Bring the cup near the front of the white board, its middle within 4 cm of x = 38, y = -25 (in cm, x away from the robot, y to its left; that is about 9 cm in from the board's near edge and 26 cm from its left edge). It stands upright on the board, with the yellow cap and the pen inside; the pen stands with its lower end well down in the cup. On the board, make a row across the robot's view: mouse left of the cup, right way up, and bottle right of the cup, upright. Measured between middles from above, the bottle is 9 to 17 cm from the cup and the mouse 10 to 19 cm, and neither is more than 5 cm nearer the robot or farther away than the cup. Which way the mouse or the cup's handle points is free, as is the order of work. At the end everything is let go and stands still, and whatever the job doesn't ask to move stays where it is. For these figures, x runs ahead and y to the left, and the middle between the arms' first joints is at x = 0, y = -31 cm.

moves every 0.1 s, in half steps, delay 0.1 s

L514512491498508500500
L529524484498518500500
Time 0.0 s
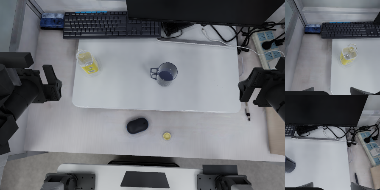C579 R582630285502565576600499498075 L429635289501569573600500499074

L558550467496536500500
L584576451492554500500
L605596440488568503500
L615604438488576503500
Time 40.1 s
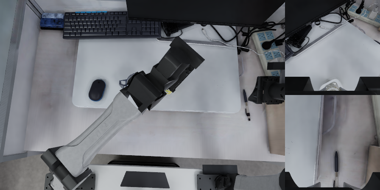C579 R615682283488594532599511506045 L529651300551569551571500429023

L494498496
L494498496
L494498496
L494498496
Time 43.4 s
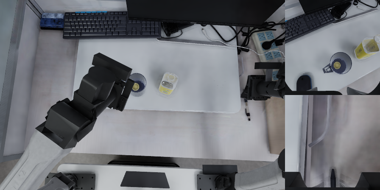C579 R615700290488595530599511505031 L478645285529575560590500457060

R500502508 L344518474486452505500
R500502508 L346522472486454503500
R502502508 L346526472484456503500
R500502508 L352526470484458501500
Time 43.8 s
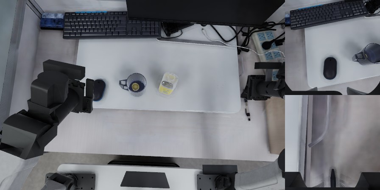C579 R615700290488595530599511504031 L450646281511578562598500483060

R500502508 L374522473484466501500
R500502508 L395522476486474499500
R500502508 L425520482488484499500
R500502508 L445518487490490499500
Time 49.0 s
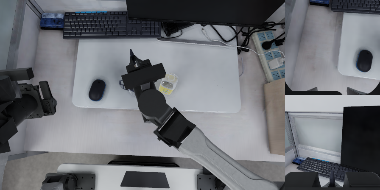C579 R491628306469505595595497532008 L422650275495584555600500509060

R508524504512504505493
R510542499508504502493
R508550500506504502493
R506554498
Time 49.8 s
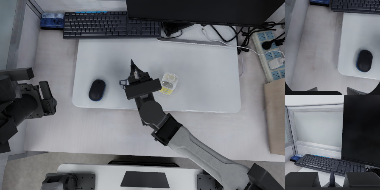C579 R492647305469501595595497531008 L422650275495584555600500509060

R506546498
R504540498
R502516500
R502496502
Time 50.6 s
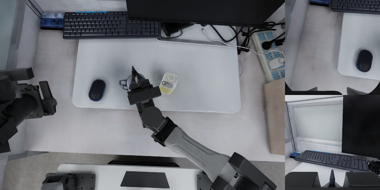C579 R493656304469499595595499531008 L422650275495584555600500509060

R504494504
R502496502
R502496502
R500496502
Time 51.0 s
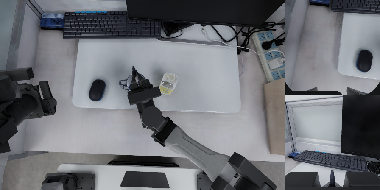C579 R493655304470498595595498530008 L422650275495584555600500509060

R500496502
R500496502
R500496502
R500496502
R500494502
R498494502
R498494500
R498494500
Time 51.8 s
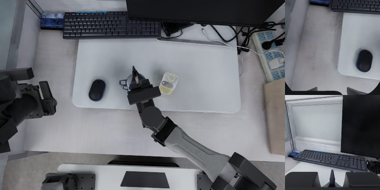C579 R493656304470499595595497530008 L422650275495584555600500509060

R500496500
R500496500
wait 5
R500496500500500500533
R500496500500500500533
R500498500500500500529
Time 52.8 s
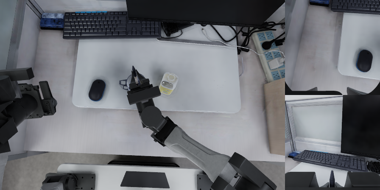C579 R493655304470499595595498530033 L422650275495584555600500509060

R502500500500500500507
hold
hold
hold
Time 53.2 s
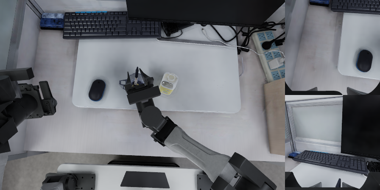C579 R493655304470499595595498530041 L422650275495584555600500509060

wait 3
R503486486
R509468474
R527442448496500498500
R544430426492500496500
R586456417473502489500
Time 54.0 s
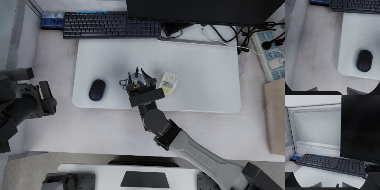C579 R495646300470497595595499530041 L422650275495584555600500509060

R622492421457502484500
R648536426443504477500
R656568430434502469500
R654590426426498466500
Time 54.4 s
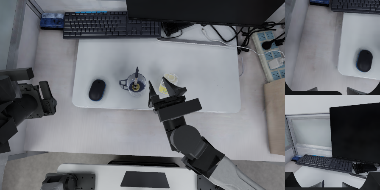C579 R518629287473509596596502527041 L422650275495584555600500509060

R650598418422494466500
R646586414420494470500
R639564410425492474500
R620550414431490480500
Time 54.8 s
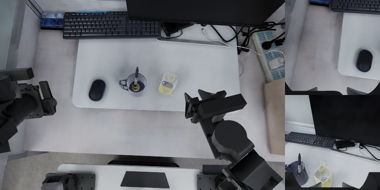C579 R541635279478538590597498524041 L422650275495584555600500509060

R602548416437488483500
R570550428445486485500
R551546439455486488500
R522534457468486494500
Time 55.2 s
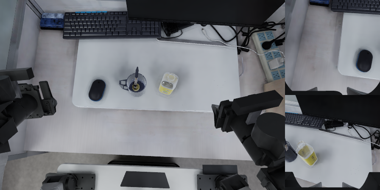C579 R560637270483560578597498523041 L422650275495584555600500509060

R505524474480488497500
R495514488488490499500
R494508496494494500500
R494506500496496500500
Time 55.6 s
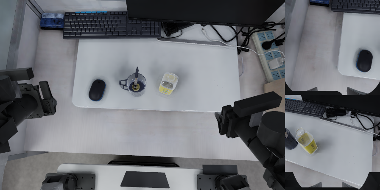C579 R562640265481567572596499527041 L422650275495584555600500509060

R496504502
R496504504
R498502504
R498502504
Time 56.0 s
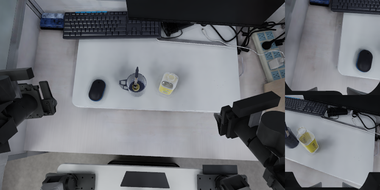C579 R561640265480568570596499528041 L422650275495584555600500509060

hold
hold
hold
hold
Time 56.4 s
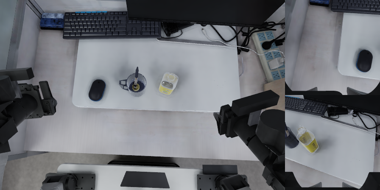C579 R561640265480568570596499529041 L422650275495584555600500509060

hold
hold
hold
hold
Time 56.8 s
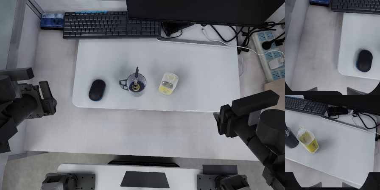C579 R561641265480568570596499529041 L422650275495584555600500509060

hold
hold
hold
hold
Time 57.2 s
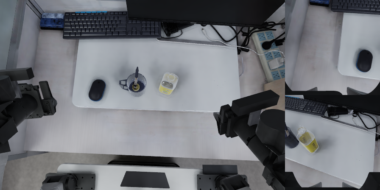C579 R561641265480568570596499529041 L422650275495584555600500509060

hold
hold
hold
hold
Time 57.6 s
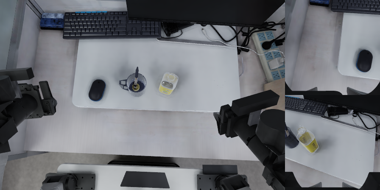C579 R561641265480568570596499529041 L422650275495584555600500509060

done
